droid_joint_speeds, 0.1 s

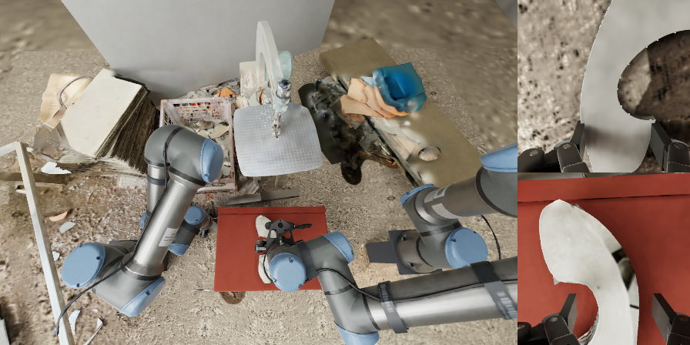R joints 16 -108 -110 -57 75 109, 48 1 351, 28 -1 -96, -6 -100 0, 68. L joints -119 -162 -146 38 90 -109, 166 308 9, 0 1 -100, 98 -19 0, 57. Camera -2 76 1144, 38 -3 -93, -4 -100 2

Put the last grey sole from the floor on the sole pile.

[0.01, 0.16, 0.13, -0.29, 0.00, 0.02, 0.23, 0.00, 0.10, -0.06, -0.03, 0.00, 0.00, 0.81]
